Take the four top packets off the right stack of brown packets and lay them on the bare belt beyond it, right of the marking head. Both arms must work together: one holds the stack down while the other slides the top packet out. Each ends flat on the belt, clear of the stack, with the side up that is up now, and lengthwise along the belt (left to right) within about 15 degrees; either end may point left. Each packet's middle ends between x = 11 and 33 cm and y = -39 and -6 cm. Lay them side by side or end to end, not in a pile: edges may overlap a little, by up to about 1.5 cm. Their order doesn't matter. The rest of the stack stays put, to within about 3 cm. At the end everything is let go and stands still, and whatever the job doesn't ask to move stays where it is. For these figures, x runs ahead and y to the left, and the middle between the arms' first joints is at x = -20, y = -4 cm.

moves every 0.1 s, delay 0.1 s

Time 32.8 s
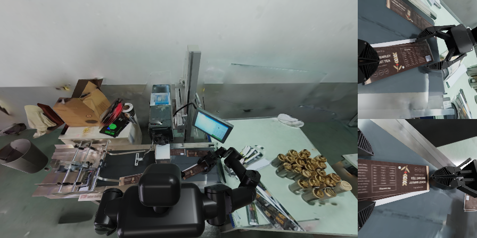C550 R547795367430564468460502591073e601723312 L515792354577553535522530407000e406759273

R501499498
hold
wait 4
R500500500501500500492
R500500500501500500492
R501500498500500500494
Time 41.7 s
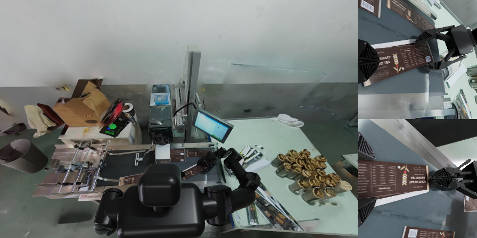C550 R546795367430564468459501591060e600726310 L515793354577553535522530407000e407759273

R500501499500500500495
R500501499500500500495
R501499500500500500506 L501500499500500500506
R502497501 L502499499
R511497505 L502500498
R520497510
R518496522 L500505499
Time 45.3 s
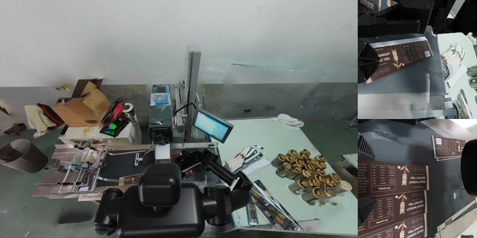C550 R498795375424565497498502600060e595733310 L516794354577553536522530407000e407759273

R500500499500500501508 L498494498
R501495499500500500512 L493487496
R503489500500500500507 L489480495
R514479496501500500505 L482478489
R524474491 L478479483
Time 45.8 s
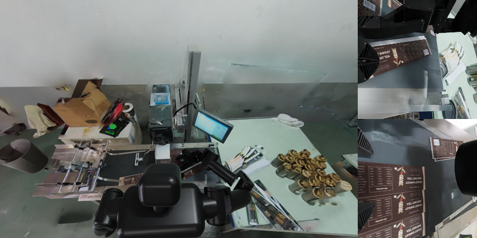C550 R500790374423564497498502600074e598730308 L512789350577553534522528407000e403758270

R532480485 L479485482
R533488480 L482490484
R526496483 L487494489
R516499488 L492496493
R507499494 L496496499
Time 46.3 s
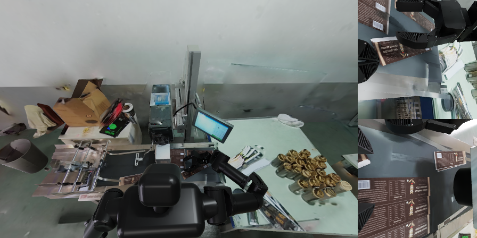C550 R514784367424564498498501600074e607720302 L504786342577554534522528407000e395753263

R502500498 L498496502
L499496503
L499496502
L499496502
L500496503
L500498502
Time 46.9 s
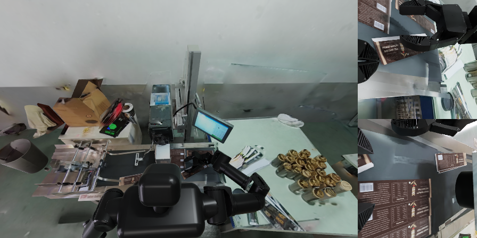C550 R514784367423564498498501600074e608719301 L504785342577553535522529407000e394753262

L500498502
hold
hold
hold
hold
hold
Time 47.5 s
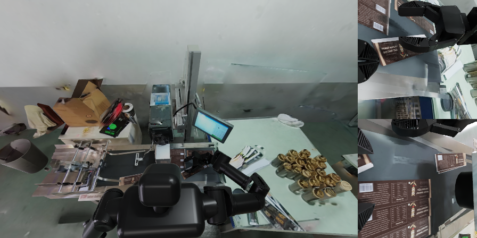C550 R514784367423564498498501600074e608719301 L504785342577553535522529407000e394753262

hold
hold
hold
hold
hold
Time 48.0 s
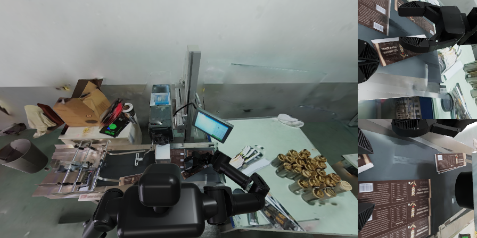C550 R514784367423564498498501600074e608719301 L504785342577553535522529407000e394753262

hold
hold
hold
hold
hold
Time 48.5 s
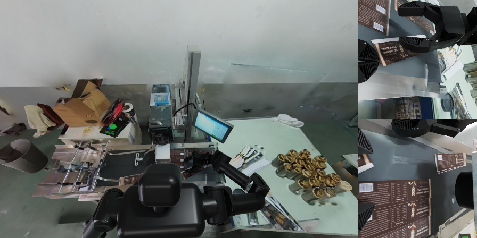C550 R514784367423564498498501600074e608719301 L504785342577553535522529407000e394753262

done
